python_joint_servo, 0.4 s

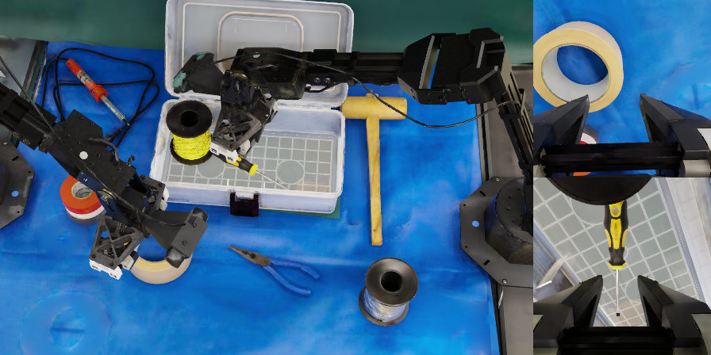R joints -11 28 -9 0 71 14, 97 -1 80, 1 0 -100, 90 -44 1, 32. L joints -21 3 24 0 64 -1, -121 150 100, 1 1 -100, -94 34 -1, 44. Camera -643 -97 1200, 52 5 -85, 9 -100 0
right.servo_j([-0.199, 0.481, -0.151, 0.006, 1.237, 0.240])
right.gripper.move(0.032)
left.servo_j([-0.367, 0.053, 0.418, 0.000, 1.117, -0.023])
left.gripper.move(0.044)

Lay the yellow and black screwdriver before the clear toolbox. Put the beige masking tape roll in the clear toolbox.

right.servo_j([-0.182, 0.509, -0.094, 0.006, 1.149, 0.267])
left.servo_j([-0.373, 0.103, 0.463, 0.000, 1.019, -0.028])
left.gripper.move(0.040)
